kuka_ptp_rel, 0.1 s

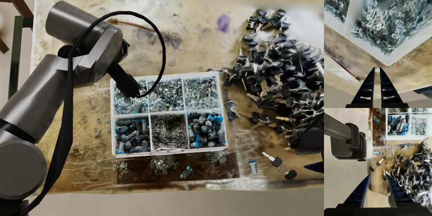R joints -105 -105 90 -111 58 -79 27, 310 -300 125, -1 26 -97, 100 3 0, 49. L joints -103 31 -93 -39 -73 -71 21, 578 124 37, 21 -3 -98, -61 77 -16, 13. Camera 203 11 830, 30 -2 -95, -6 -100 0

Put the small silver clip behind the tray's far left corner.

R: GRIP(50.1)
L: PTP_REL {A1 0.32, A2 -1.27, A3 0.13, A4 2.45, A5 0.19, A6 -0.10, A7 1.25}
L: GRIP(0.0)
